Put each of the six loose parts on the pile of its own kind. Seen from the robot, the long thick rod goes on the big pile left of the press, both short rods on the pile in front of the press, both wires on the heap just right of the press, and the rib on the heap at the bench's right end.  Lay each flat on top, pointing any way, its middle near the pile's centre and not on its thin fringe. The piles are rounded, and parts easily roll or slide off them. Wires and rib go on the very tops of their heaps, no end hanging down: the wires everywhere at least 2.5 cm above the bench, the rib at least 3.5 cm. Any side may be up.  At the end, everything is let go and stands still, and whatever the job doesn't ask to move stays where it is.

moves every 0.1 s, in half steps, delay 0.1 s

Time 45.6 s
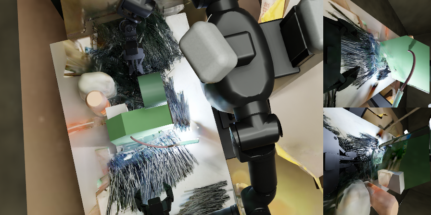C580 R476905349508567426401500489000e517818456 L491906244479567572596500528093e581839229

R497500503
hold
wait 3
R498514501
R498526500
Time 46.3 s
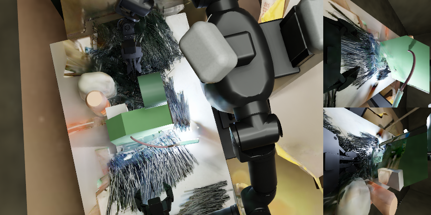C580 R476906349508567426401500489000e516818456 L491906244479567572596500528093e581839229

R500532498
R502534499
R502534499
R502534499500502500500
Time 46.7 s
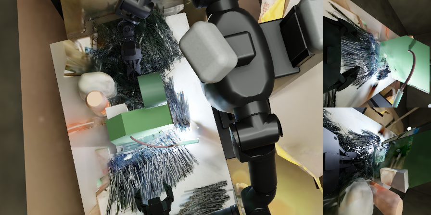C580 R475912349508567426401500489000e516822454 L491906244479567572596500528093e581839229

R502532499
R502534499
R500528498
R502522500
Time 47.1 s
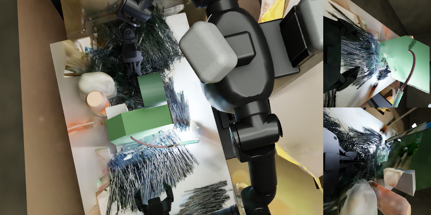C580 R475918349507567426400500490000e516825452 L491906244479567572596500528093e581839229

R502512500500500500514
R504506501500500500513
R502502499500500500510
hold
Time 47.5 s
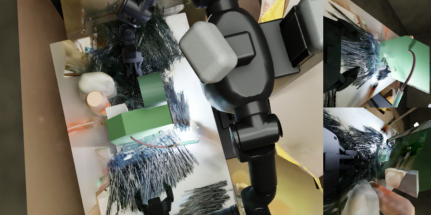C580 R475919349507567426400499490011e516826451 L491906244479567572596500528093e581839229

hold
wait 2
R502480500
R501462502
R500442527500498500540
